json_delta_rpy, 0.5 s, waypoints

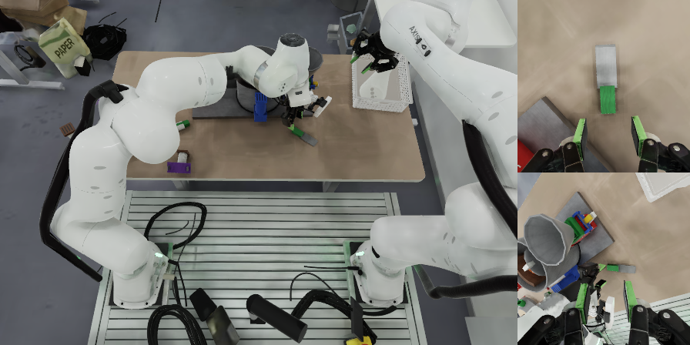R 499 -293 301, 23 29 -93, -51 -78 -37, 38. L 457 -126 63, -10 -15 -98, -83 56 0, 51. Camera -192 25 1009, 43 -2 -91, 0 -100 2

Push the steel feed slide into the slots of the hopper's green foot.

{"right": {"position": {"x": -0.2, "y": -0.1, "z": -0.1}, "grip": 0.46}, "left": {"position": {"x": -4.4, "y": -5.6, "z": -43.3}, "rotation": {"roll": 0.2, "pitch": -0.2, "yaw": 0.0}}}
